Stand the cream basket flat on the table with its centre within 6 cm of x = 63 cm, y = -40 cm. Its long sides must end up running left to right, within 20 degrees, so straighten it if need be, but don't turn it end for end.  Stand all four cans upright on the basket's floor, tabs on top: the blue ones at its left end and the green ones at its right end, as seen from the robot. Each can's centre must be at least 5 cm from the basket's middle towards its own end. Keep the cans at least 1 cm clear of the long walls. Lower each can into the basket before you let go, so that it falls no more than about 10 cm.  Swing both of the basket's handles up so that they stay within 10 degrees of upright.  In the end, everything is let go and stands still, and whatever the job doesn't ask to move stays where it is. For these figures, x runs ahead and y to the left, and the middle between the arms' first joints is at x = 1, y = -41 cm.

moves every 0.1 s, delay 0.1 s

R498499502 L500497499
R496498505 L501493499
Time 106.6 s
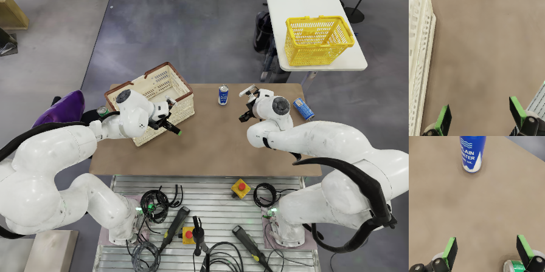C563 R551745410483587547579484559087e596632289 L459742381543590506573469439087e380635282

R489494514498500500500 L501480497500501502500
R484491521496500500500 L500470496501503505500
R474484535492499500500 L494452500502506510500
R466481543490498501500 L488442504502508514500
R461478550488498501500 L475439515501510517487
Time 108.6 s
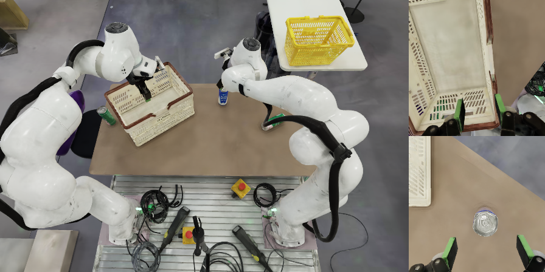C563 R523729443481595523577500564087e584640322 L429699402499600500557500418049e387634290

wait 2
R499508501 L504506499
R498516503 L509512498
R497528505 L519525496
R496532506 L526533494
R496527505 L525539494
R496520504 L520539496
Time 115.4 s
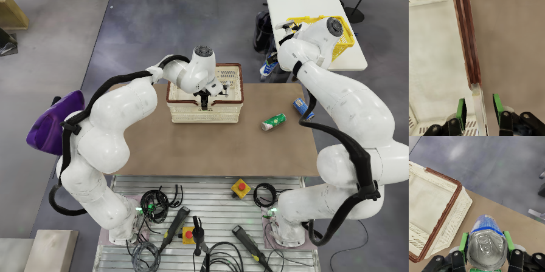C563 R575693448472585544587504549053e598633299 L495730410499600501499501400044e417643321

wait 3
R499498501 L499497500
R497495501 L499493500
R485491501 L495481500
R475489501 L490472499501499500500
R457491503 L470464500501497498500
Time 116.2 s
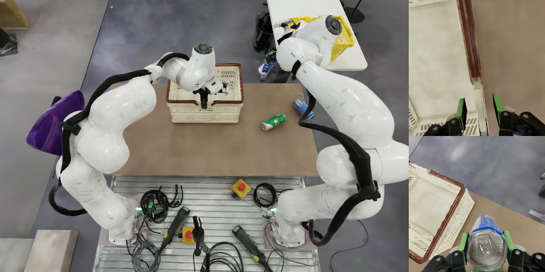C563 R571690448471585544587504549053e597633300 L494726410500600500499500400044e415642319

R447495505 L454465500501495497500
R438499507 L438476501501493496500
R438500507 L434487500502493496500
R439501506 L433499500502493496500
R438502507 L432502501502493495500
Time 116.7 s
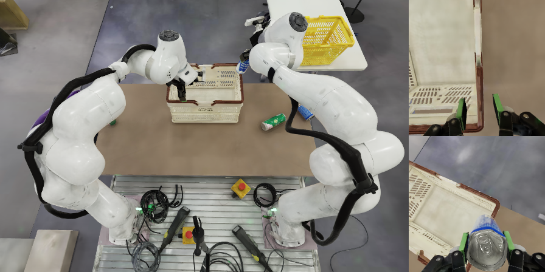C563 R541688448471585543587504549053e593634305 L467712411505600503510503401044e401636307

R437504508 L433505501502493495500
R437505508 L433508501502493495500
R437504507 L433511501502493495511
R437504507 L434512501502492495511
R438504508 L434512501502492495519
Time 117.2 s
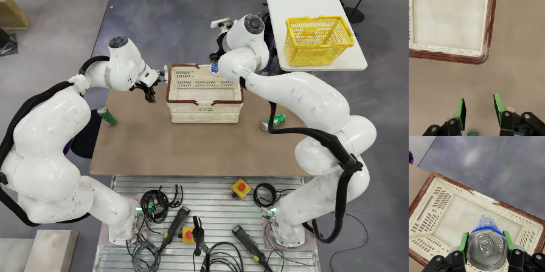C563 R507690449471585543587504549053e584638316 L431715411512599507525504403051e387634293

R438505508500500500490 L434512501502493495511
R446503507 L434511502501493495521
R455503507 L434511502501493495512
R473501506 L435511502501494495520
R483500504 L435512502501494495511
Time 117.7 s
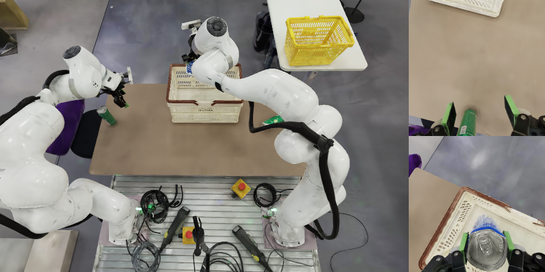C563 R479693450470585543587505550053e573646328 L395721412520597512538503408076e381635286

R495500503 L435512502501493495510
R499500502 L436512504500493495500
R501501502 L445510504500496496500
R501501502 L453508503500498498500
L471504502
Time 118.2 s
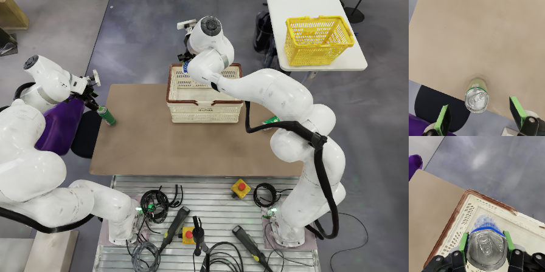C563 R476693450471585543587505550053e571648330 L362726412526595515548501413087e378635290

L482503501
L495501501
L498502500
hold
hold
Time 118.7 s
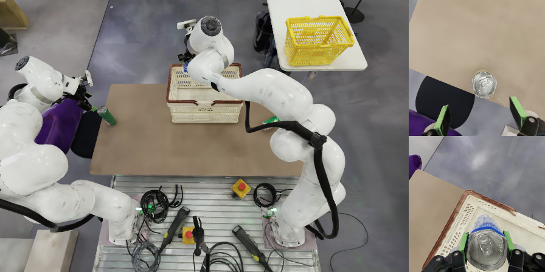C563 R476693451471585544587504549053e571649330 L355727412526595516549501413087e378635293

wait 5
R499507501499500499490
R498514502498500498490
R495531506495500496490
R493543509492500494490
R492550510490500493490
R492549511491499493490
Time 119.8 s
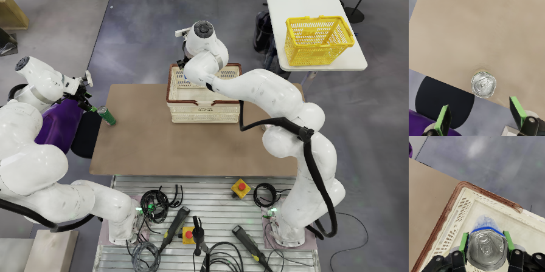C563 R474708453477591535587502549053e566655336 L355727412526595515549501413087e378635293

R494548508493499494490
R496549506494500496490
R497548503497500498490
R499545502
R500534500
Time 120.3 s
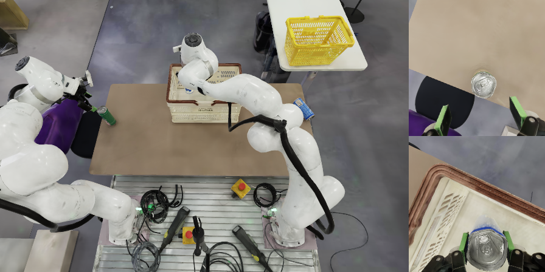C563 R472734456485596526587500549053e558670346 L355727412526595516549501413087e378635293

R501527499
R500515500
R500511500
R500508500
R500505500
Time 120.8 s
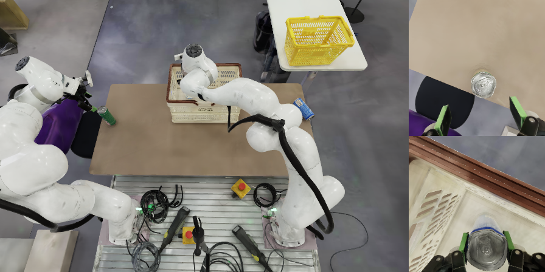C563 R472746456485595526587500549053e558671347 L355727412526595516549501413087e378635293

R500502500500500500517
R500500500500500500517
R500500500500500500517
R501501500499500500510
R501502499
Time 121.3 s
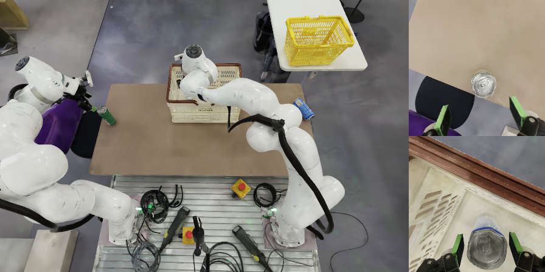C563 R471746456485595526587500549070e558671347 L355727412526595516549501413087e378635293

hold
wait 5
R501496500
R501492500
R503480499500499500500
R504471498
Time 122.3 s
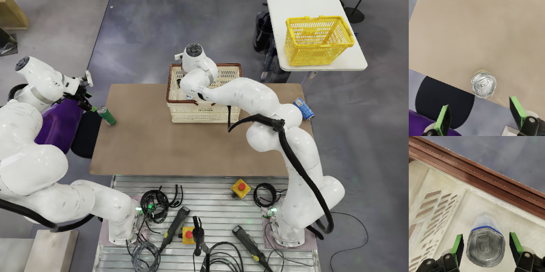C563 R472744456485596525587500550070e559670346 L355727412526595516549501413087e378635293

R516457494499494501500
R526449491497489501500
R544452485496484503500
R552459481496481503500
R560475478497481504500
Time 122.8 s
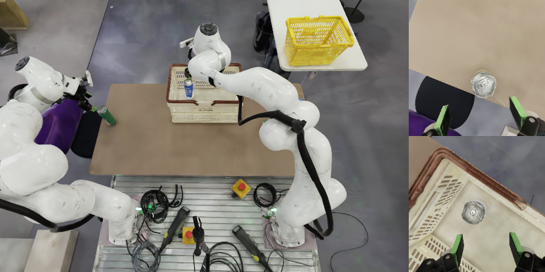C563 R485721452479596519576504565070e569658341 L355727412526595516549501413087e378635293

R562480478497481505500
R564488476497481506500
R565491477498482506500
R565496476499482506500
R564498476500481507500
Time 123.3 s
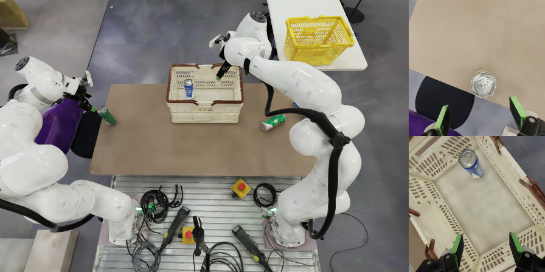C563 R518712443466594504548513587070e587643328 L355727412526595516549501413087e378635293

R565501476500482507500
R567501477500482508500
R565502477501482508508
R565502478501483509508
R565506478501483509509
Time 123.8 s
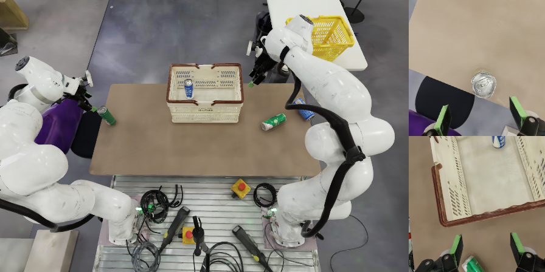C563 R553712432454588491513517598075e596638319 L355727412526595516549501413087e378635293

R564508478502483510500
R564513479503484510507
R563518479503484510500
R559527480503484511506
R557533482503484511500
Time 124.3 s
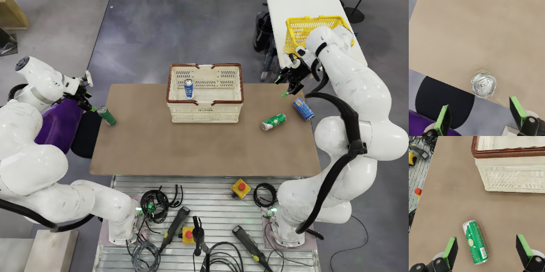C563 R587719421443580479480511597086e605639321 L355727412526595516549501413087e378635293

R548545486503486510500
R540552488503487510500
R523552493502491507500
R515547496501495504500
R505529499
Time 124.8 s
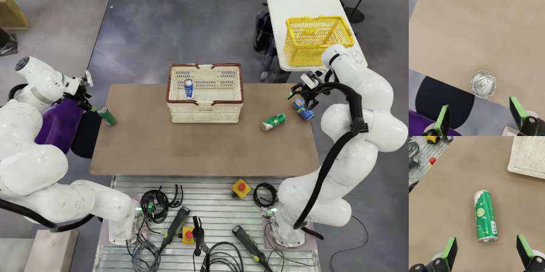C563 R607743415435570469458501591087e615647333 L355727412526595516549501413087e378635293

R502519498
R501508499
R501504500
R501502500
hold
